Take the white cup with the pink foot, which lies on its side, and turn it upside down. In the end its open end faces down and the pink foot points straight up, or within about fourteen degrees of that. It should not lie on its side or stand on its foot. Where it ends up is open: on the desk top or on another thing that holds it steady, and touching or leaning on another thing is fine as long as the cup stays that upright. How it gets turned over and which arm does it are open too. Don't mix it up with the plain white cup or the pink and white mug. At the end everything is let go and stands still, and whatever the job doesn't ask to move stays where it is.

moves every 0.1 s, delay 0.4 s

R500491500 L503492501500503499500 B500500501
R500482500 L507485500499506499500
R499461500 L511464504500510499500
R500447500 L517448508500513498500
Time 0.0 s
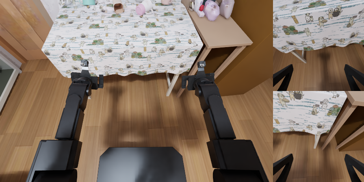C560 R576636346508555583599484501099e582609229 L440633345492554584599514500099e433608228

R501439501504499500500 L523438514503513499500
R504440500504500499500 L528438514504514499500
R504442502505499499500 L533449511502515498500
R502444503506499500500 L531454512501514499500
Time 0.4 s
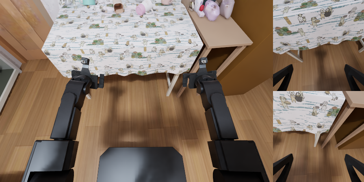C560 R574626344508559581599484501099e583609230 L445626344505559580599510487099e430607230

R504451501504500499500 L533460513501514498500
R503456500504499499500 L535462514501514498500
R502465501504499499500 L529475511500511499500
R504476500503500499500 L522484509500508499500
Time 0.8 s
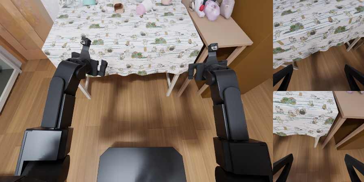C560 R575608343509558581599484501099e584608232 L456606349522559578594507468099e427604240

R503484501 L519495505498506499500
R503486501 L516498504498505499500
R503486502 L516497504499505499500
R503487502 L514497504499504499500
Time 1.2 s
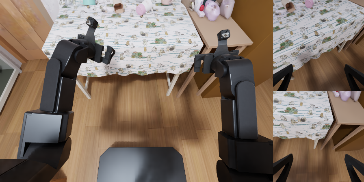C560 R575597341509557582599484501099e585607234 L467593354535556575589506454099e427601250

R503489503 L514499503498504498500
R503490503 L514499503498505498500
R503490502 L515499503499505499500
R503490502 L514498503499505499500
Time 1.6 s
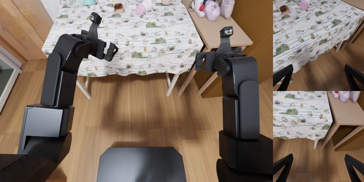C560 R575594341509557582599484501099e586607235 L470592355539557572586505450099e427599254

R504491502 L513499502499504499500
R503492503 L509501502
R503493503 L507502500
R503493503 L507502500
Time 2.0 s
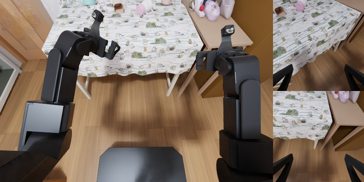C560 R575593340509557582599484501099e586607235 L473591356544557570583504445099e427598256

R503493503 L507502500
R502495503 L507502500
R501498501 L506501500
L504500500
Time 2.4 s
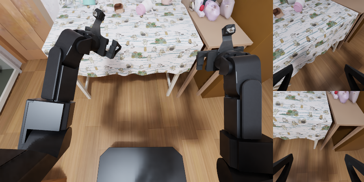C560 R575592340509557582599484501099e586607236 L473591356544557569583504444099e427598257

L502500500
hold
hold
B505499500
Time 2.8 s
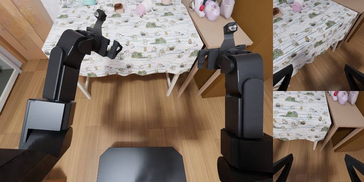C560 R575591341509556582599484501099e586607236 L474591356545557569582503444099e427598258

B510498500
B514497500
B518496500
B520496500
B520496500
B520496500
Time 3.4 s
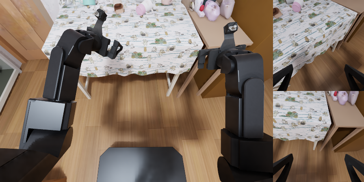C560 R575591341509556582599484501099e587607237 L475591356545557569582503443099e427598258

B520496500
B520496500
B520496500
B520495500
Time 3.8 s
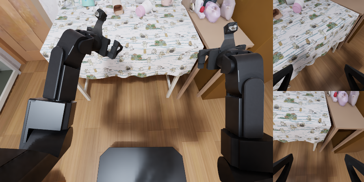C560 R575591341509556582599484501099e586607236 L475591356545557569582503443099e427598258

B520495500
B520495500
B520496500
B520496500
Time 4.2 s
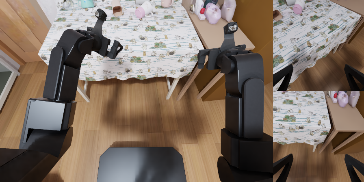C560 R575591341509556582599484501099e587607236 L475591356545557569582503443099e427598258

B520496500
B520496500
B520496500
B520496500
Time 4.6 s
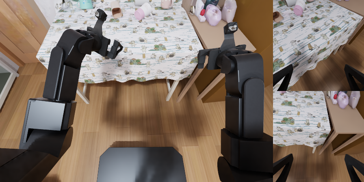C560 R575591341509556582599484501099e586607236 L475591356545557568582503443099e427598258

B520495500
B520495500
B520495500
B520496500
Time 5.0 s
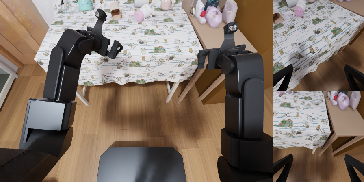C560 R575591341509556582599484501099e587607236 L475591356545557568582503443099e427598258

B520496500
B520496500
B520496500
B520495500
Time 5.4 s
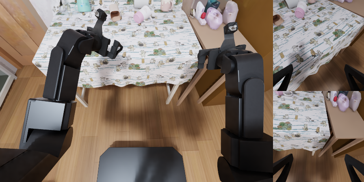C560 R575591341509556582599484501099e586607236 L475591356545557568582503443099e427598258

B520495500
B520495500
B520496500
B520496500
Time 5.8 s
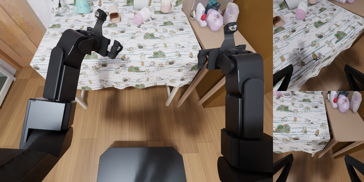C560 R575591341509556582599484501099e586607236 L475591356545557568582503443099e427598258

B520496500
B520496500
B520496500
B520496500
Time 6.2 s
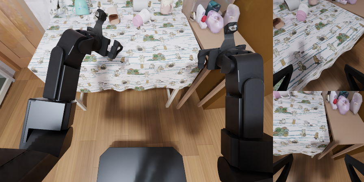C560 R575591341509556582599484501099e587607236 L475591356545557568582503443099e427598258

B520495500
B520495500
B520495500
B520496500
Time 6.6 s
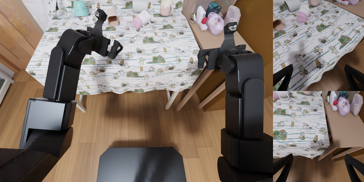C560 R575591341509556582599484501099e587607236 L475591356545557568582503443099e427598258

B520496500
B520496500
B520496500
B520496500
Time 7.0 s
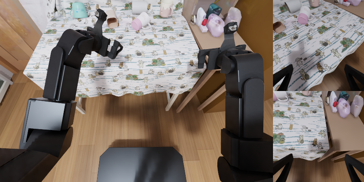C560 R575591341509556582599484501099e586607236 L475591356545557568582503443099e427598258

B520496500
B520495500
B520495500
B520495500
